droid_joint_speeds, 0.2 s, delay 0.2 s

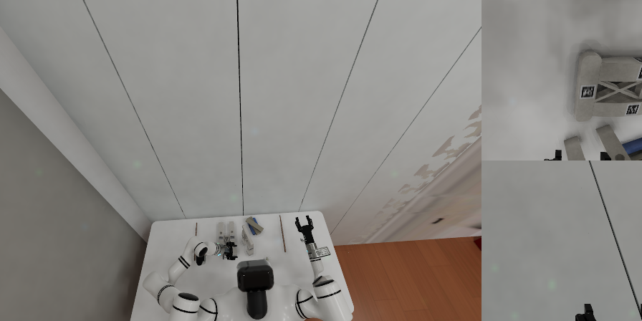R joints 18 117 -19 -3 -65 -92 32, 431 -325 204, 95 11 28, 17 -96 -21, 62. L joints -27 -95 118 100 -56 -67 -135, 317 74 104, 16 -51 -84, 98 0 19, 52. Camera -101 45 1355, 66 -3 -75, -8 -100 -2

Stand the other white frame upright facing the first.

[0.00, 0.00, 0.00, 0.00, 0.00, 0.00, 0.00, 0.00, -0.16, 0.10, 0.19, 0.08, 0.17, -0.05, 0.29, 0.16]
